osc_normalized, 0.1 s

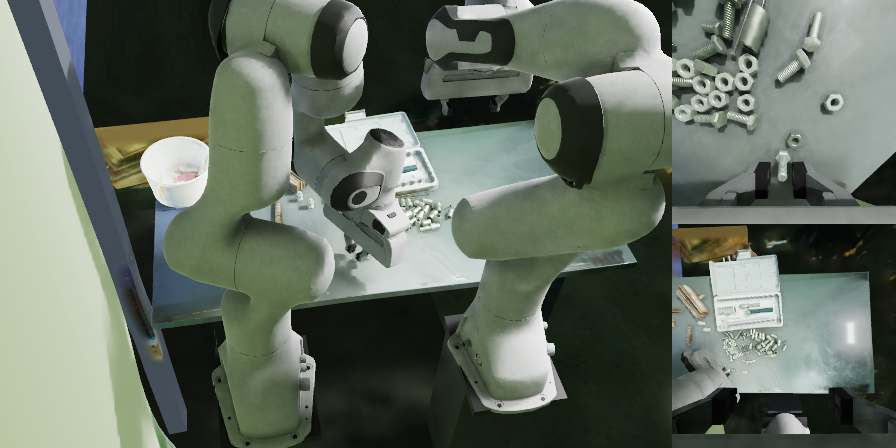R 328 -224 304, -2 2 -100, -2 -100 -2, 78. L 239 6 25, -12 20 -97, -84 -54 -1, 18. Camera -663 203 1137, 66 -11 -74, -16 -99 1

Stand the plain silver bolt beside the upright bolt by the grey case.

[0.000, 0.000, 0.000, 0.000, 0.000, 0.000, -1.00, 0.000, 0.000, 0.000, 0.000, 0.000, 0.000, 0.63]
